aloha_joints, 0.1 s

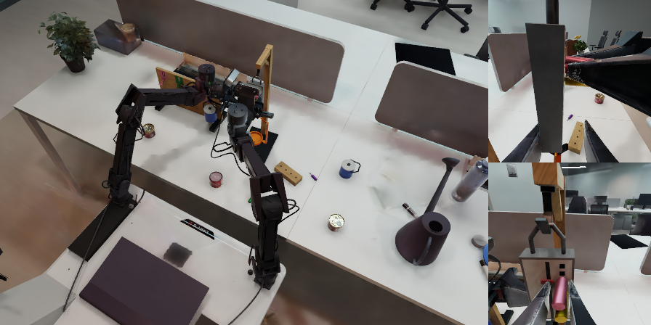R joints 46 94 72 23 38 -2, 438 -24 334, 99 13 -2, 13 -99 2, 20. L joints -16 114 86 25 67 3, 448 6 281, 10 -100 -2, -99 -10 4, 38. Camera -399 -448 1189, 53 30 -80, 49 -87 0
[-0.282, 1.984, 1.499, 0.436, 1.176, 0.051, 0.43, 0.803, 1.647, 1.262, 0.401, 0.658, -0.032, 0.22]

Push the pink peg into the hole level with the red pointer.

[-0.276, 1.983, 1.492, 0.466, 1.157, 0.044, 0.44, 0.803, 1.640, 1.255, 0.409, 0.671, -0.032, 0.23]
